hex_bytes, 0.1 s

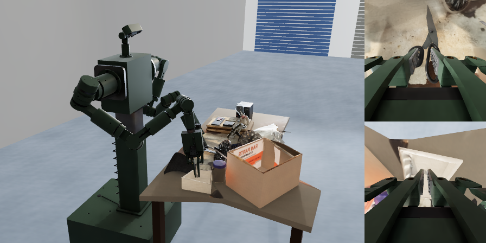R 71 787 1432, 14 99 -4, -98 14 10, 8. L 126 836 1871, 46 82 -34, -60 0 -80, 28. Camera 859, 0 34 94, 100 0 0

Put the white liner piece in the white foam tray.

7FD80984C800800800FFF800800800800800800CEE
